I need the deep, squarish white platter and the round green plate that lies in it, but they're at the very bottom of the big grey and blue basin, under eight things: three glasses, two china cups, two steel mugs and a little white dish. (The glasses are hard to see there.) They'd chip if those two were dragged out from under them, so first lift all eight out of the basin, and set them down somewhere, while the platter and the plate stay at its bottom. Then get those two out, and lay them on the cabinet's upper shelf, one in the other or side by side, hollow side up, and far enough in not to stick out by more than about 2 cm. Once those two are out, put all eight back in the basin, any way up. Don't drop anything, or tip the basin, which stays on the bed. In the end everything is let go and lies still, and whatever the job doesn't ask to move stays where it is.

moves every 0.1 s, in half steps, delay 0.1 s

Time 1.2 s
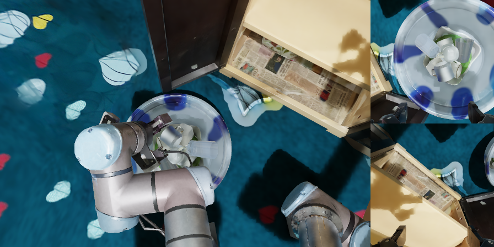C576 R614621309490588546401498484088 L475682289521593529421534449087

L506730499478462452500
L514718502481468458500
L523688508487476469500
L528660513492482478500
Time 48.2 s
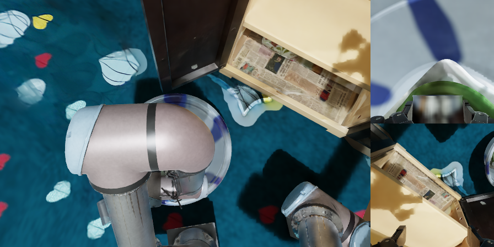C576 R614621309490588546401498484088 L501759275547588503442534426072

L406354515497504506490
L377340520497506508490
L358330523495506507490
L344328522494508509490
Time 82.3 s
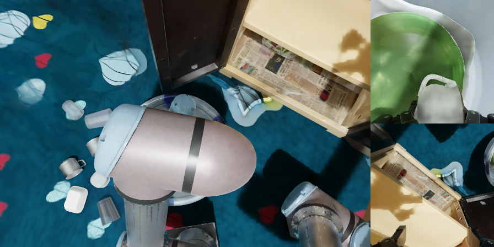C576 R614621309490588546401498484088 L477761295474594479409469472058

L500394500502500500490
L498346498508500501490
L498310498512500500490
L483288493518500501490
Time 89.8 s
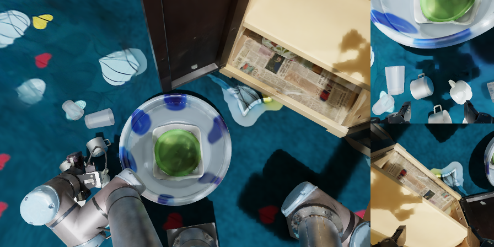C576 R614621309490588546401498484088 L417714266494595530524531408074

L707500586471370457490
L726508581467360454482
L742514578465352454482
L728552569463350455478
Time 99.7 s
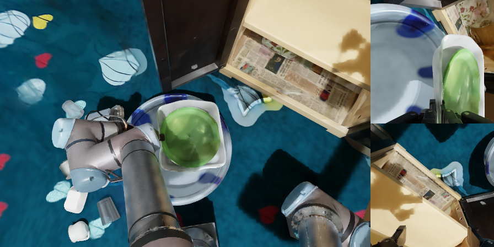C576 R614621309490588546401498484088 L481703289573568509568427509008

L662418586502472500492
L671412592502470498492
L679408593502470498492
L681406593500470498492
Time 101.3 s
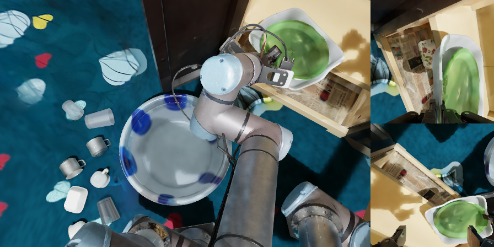C576 R614621309490588546401498484088 L564664337558569544555428541007

L661482651502464498493
L642508656500466498493
L627528661500466500492
L604554643500472500492
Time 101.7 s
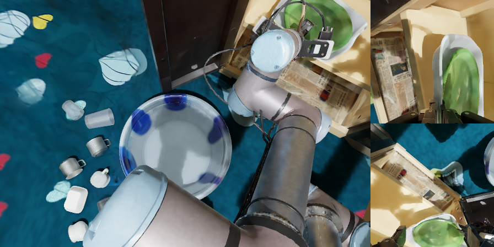C576 R614621309490588546401498484088 L583661355551568552549427548007

L585572624500476500492
L560582589500482500493
L540584562500488498492
L524570537500492498492
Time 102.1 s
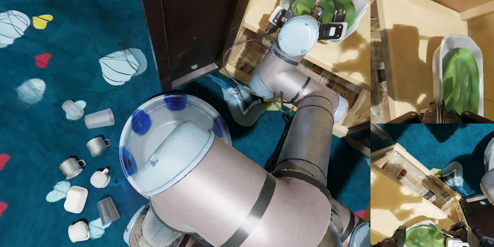C576 R614621309490588546401498484088 L594669370545569557543427553007

L513556520
L507536509
L503520505
L502510502
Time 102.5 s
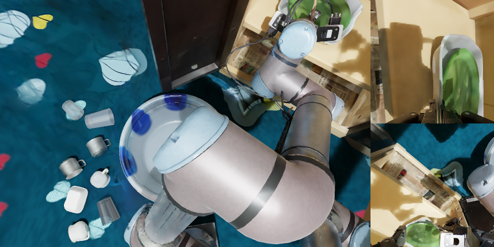C576 R614621309490588546401498484088 L596677374544568558542427554008

L500506500
hold
hold
hold
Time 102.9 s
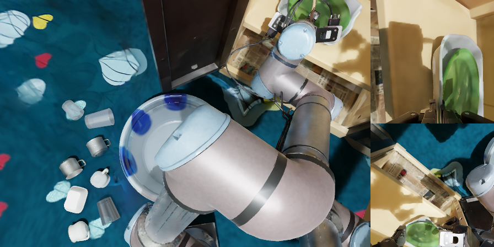C576 R614621309490588546401498484088 L596678374544568558541427554008

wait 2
L500500500
L500502500
L500504500502500500493
L500506500
L500508500
L500510500502502498493
L500510500
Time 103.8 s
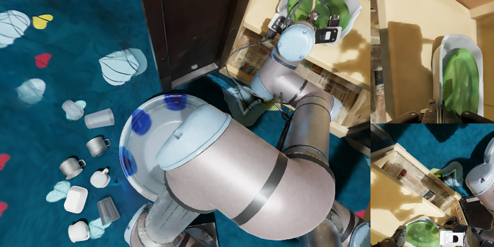C576 R614621309490588546401498484088 L596678374544568559541426554007

L500510500
L500510500
L500510502
L500510502
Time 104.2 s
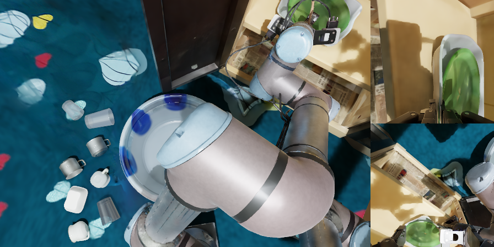C576 R614621309490588546401498484088 L596679374545567559541426553007

L500510502
L498510500
L498508500
L498508500
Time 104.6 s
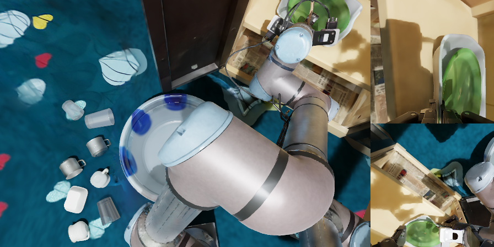C576 R614621309490588546401498484088 L596680374545567559541426553007

L498510500
L500500500
hold
L500498500
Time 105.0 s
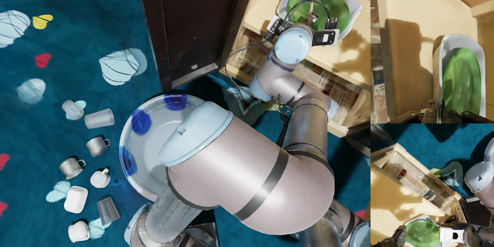C576 R614621309490588546401498484088 L596680374545567559541425553007

hold
L498498500500500500518
L498498498500500500518
L498498498500500500518
L498498498500500500518
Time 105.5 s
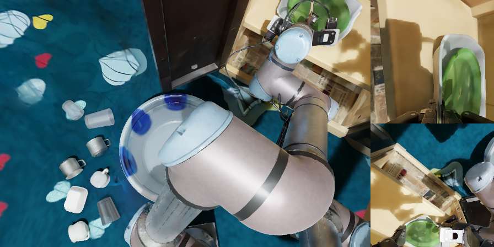C576 R614621309490588546401498484088 L596680374545567559541426553013

L500496500500500500507
hold
hold
hold
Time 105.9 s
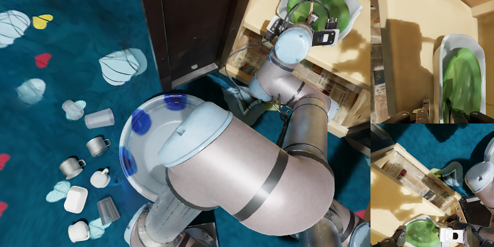C576 R614621309490588546401498484088 L596680374545567559541426553025

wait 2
L495492493
L488484486
L473466465
L460452447
L438448410501506506500
L419450379504512511500
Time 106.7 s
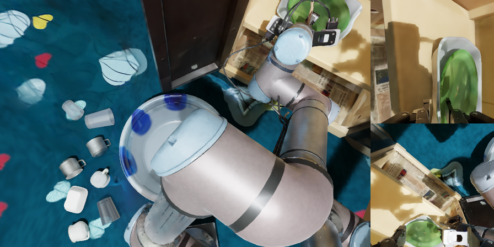C576 R614621309490588546401498484088 L594676370545567559541426553025

L391464352509528518500
L372478336514542525500
L344500346523568534500
L321518360531590542500
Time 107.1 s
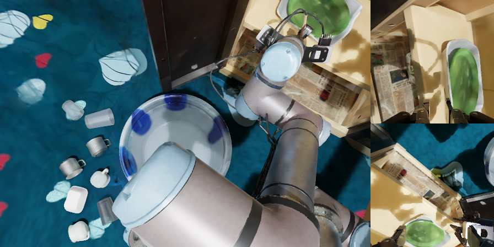C576 R614621309490588546401498484088 L582670354546568557551427546025

L305534380537610547500
L295546392542622550500
L288552401544630550500
L285554405546634550500
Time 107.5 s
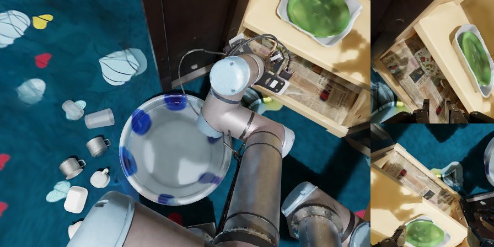C576 R614621309490588546401498484088 L560673340554571545576436510025

L326544424538608541500
L318546423538614541500
L356536437531590532500
L343540433532600536500
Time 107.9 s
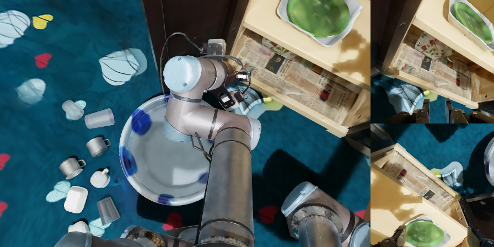C576 R614621309490588546401498484088 L539679331558575531581452466025

L327542430536608539500
L308550425539618543500
L290556422541624544500
L277560418541628544500
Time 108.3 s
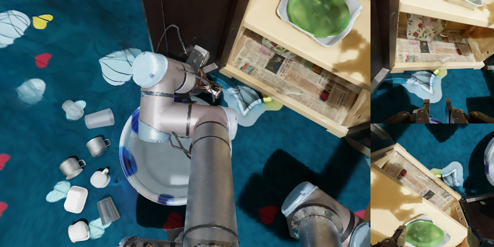C576 R614621309490588546401498484088 L521684324556581518565470430025

L262568419542630540508
L252572418541630535508
L242580420537628531515
L235584423534626526515
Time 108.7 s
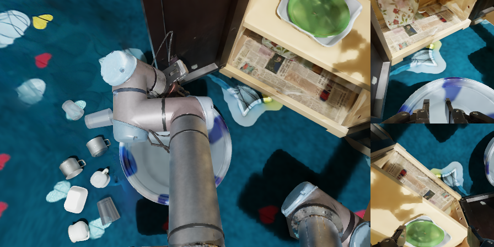C576 R614621309490588546401498484088 L498690317548587507532491406029

L233588426529620519515
L232590428526616515514
L234592433521608510517
L241594438517600505517
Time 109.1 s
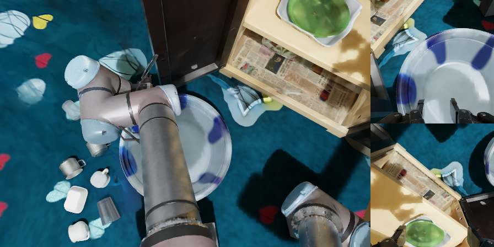C576 R614621309490588546401498484088 L470698309541591498487504401044

L248592443514592502519
L259590449512586500519
L271594453510580500519
L277598454509576497518
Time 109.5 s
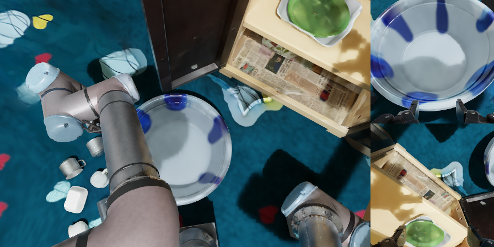C576 R614621309490588546401498484088 L439709303536592489449509414062

L292616457507570497517
L304634459507566497517
L340652463505556497512
L370664468504546499511
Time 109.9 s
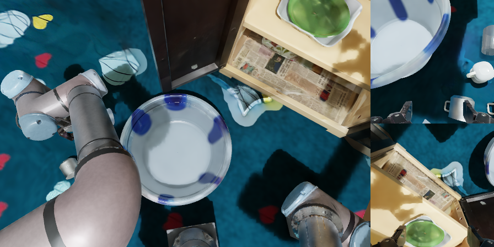C576 R614621309490588546401498484088 L413722298532593482426513434079

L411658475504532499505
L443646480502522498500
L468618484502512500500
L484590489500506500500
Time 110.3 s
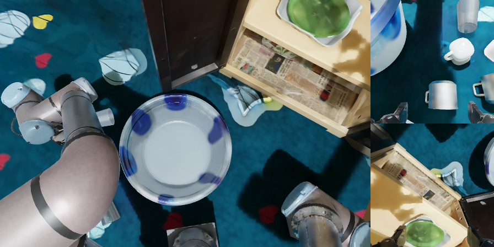C576 R614621309490588546401498484088 L401740295530593478417514446087

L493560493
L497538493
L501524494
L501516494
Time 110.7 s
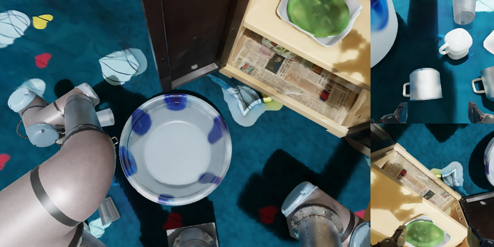C576 R614621309490588546401498484088 L399748295529593478416514448087

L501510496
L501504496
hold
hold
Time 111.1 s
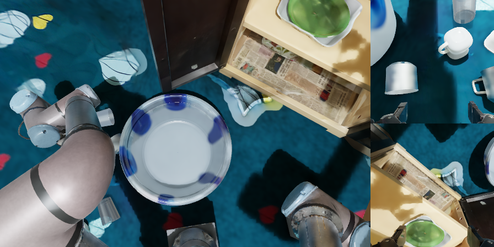C576 R614621309490588546401498484088 L399750294529593478416514448087

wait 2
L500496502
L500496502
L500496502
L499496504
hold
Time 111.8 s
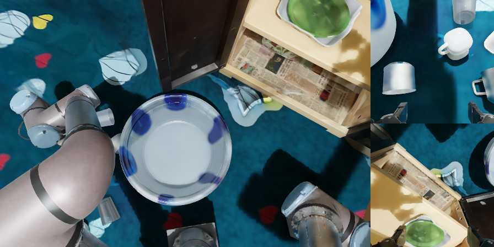C576 R614621309490588546401498484088 L399750294529593477416514448087

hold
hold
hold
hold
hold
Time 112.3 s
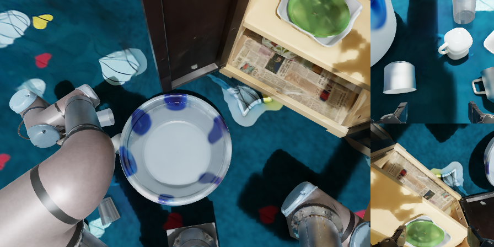C576 R614621309490588546401498484088 L399749294529593478416514448087

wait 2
L512502498503498496500
L524502500503496494500
L559502502508490487500
L589500503513484482500
L611512503516480478500
L621522502516478476500
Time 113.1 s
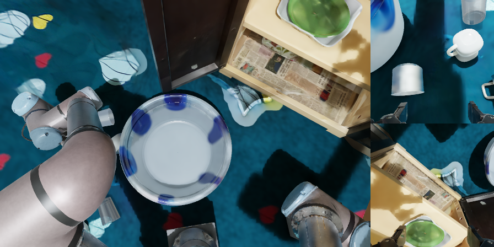C576 R614621309490588546401498484088 L405749295534592482419519445087

L611538501514482480500
L600552499511486484500
L580564495508492489500
L566574493505494493500
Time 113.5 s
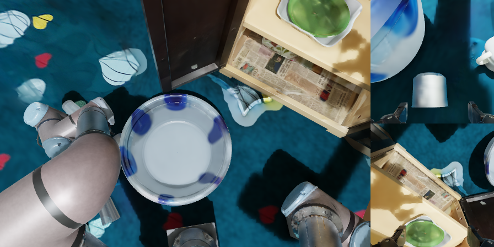C576 R614621309490588546401498484088 L418753295543590491425530441087

L557580489
L548582490
L540570491
L532558491
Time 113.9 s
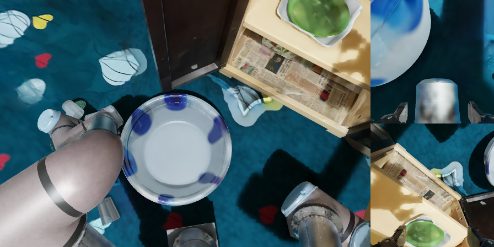C576 R614621309490588546401498484088 L425762295545589493427532440087

L521540493
L515526494
L509514495498500500460
L505506495498500500460
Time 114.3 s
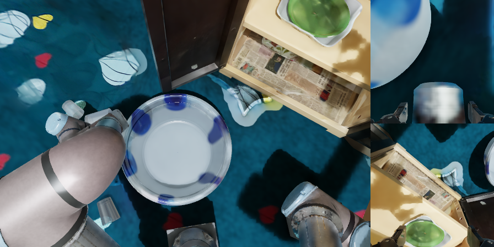C576 R614621309490588546401498484088 L428767294545589493427532440087

L503504496498500500460
L501502496
L501502496498502500460
L501502496498502500460
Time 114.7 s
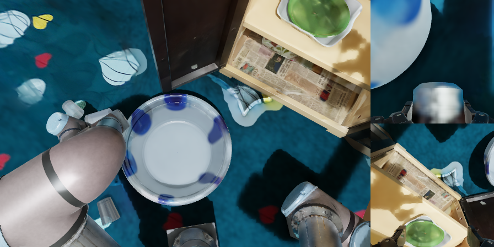C576 R614621309490588546401498484088 L429767294545589493427532440073

L501502496500502500460
L501502496
hold
hold
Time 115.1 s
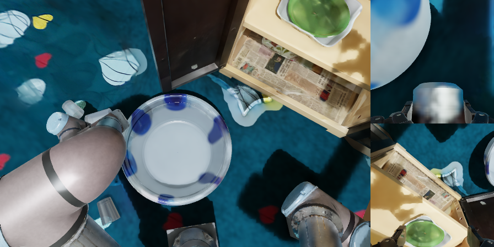C576 R614621309490588546401498484088 L428767294545589493427532440073

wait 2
L494490499
L486478500
L467442503
L448408507
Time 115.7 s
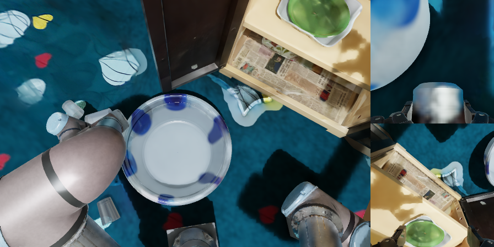C576 R614621309490588546401498484088 L428767294545589492426532440073

L448358507500502500490
L456320507500504500490
L471288505500506502490
L483270503500508502490
